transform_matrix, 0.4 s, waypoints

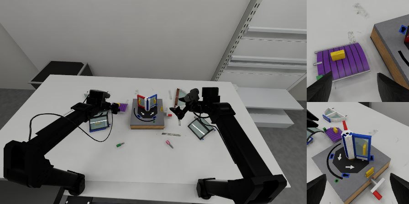R 358 -161 229, 52 68 -51, 78 -63 -5, 87. L 410 203 127, 68 -26 -69, -31 -95 5, 57. Camera -59 -33 739, 64 -1 -77, 2 -100 3
right matrix: 0.357 0.776 0.521 0.358 0.369 -0.629 0.684 -0.161 0.858 -0.052 -0.511 0.229; gripper: 0.087
left matrix: 0.667 -0.311 0.677 0.410 -0.177 -0.949 -0.261 0.203 0.724 0.054 -0.688 0.127; gripper: 0.057

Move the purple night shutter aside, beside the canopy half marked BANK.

right matrix: 0.220 0.838 0.499 0.325 0.324 -0.545 0.773 -0.177 0.920 -0.008 -0.392 0.253; gripper: 0.088
left matrix: 0.681 -0.132 0.720 0.429 -0.081 -0.991 -0.105 0.211 0.728 0.013 -0.686 0.101; gripper: 0.056
